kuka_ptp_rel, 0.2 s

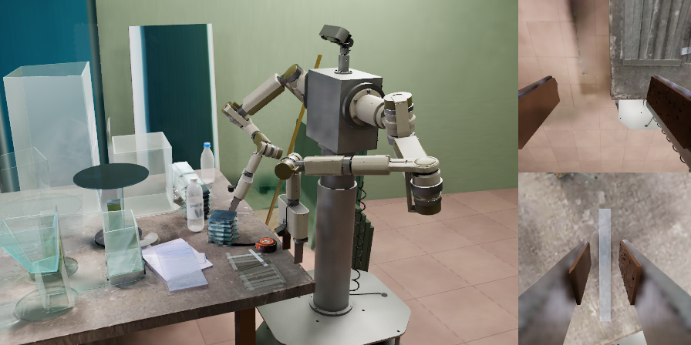R joints -47 60 -115 -159 -95 -70, 373 -224 27, 37 -17 -91, -40 -92 0, 27. L joints 12 24 -109 98 -82 136, 371 402 139, -1 0 -100, 0 -100 0, 84. Camera 945 1676 913, -32 -88 -34, -94 34 0

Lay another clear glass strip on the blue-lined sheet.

R: PTP_REL {A1 -0.92, A2 0.07, A3 0.82, A4 -1.02, A5 0.83, A6 -0.21}
R: GRIP(22.0)
